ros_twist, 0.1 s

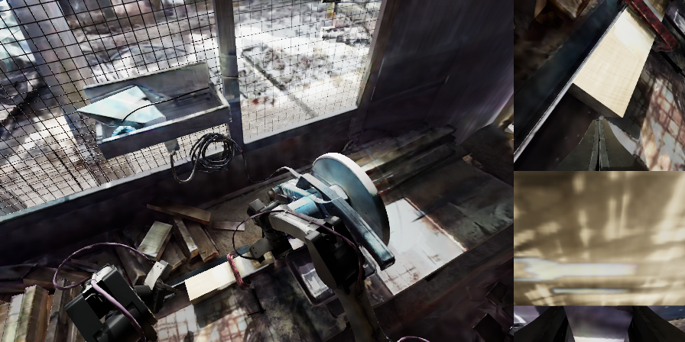R 379 -43 24, 7 -20 -98, 94 34 -1, 43. L 247 302 69, 28 -67 -68, -56 -69 45, 0. Camera -90 59 908, 70 -4 -71, -9 -100 -3

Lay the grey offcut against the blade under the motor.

right_twist: {linear: {x: 0.000, y: 0.000, z: 0.000}, angular: {x: 0.00, y: 0.00, z: 0.00}}
right_gripper: {position: 0.000}
left_twist: {linear: {x: 0.000, y: 0.000, z: 0.000}, angular: {x: 0.00, y: 0.00, z: 0.00}}
left_gripper: {position: 0.000}
